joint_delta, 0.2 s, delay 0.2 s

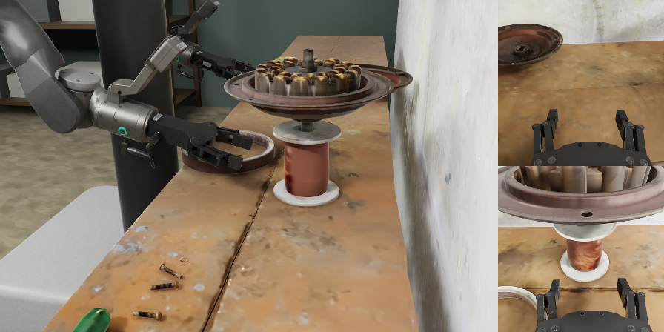R joints -36 8 -9 -70 5 -40 -6, 251 -222 61, 96 4 -28, 4 -100 0, 72. L joints 47 11 11 -72 -2 -51 7, 162 218 72, 95 -10 -28, -10 -99 -1, 72. Camera 429 -897 330, -22 90 -39, 97 23 -3

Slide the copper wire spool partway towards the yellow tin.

R530511487501516522504500
